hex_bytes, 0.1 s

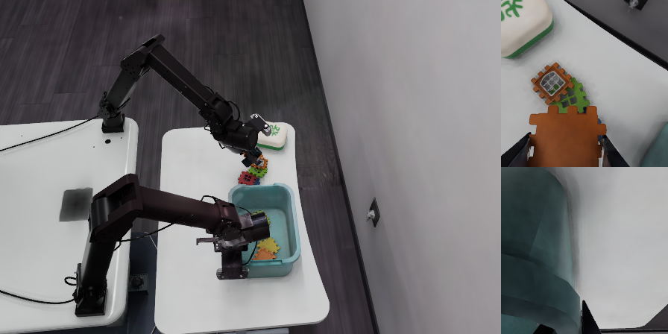R -50 1075 593, -2 92 39, -100 -1 -5, 14. L 3 1052 879, 42 85 31, 58 1 -81, 51. Camera 1184, 0 79 62, 100 0 0

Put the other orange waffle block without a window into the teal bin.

800800800800800800E357FF8008158008008007AD
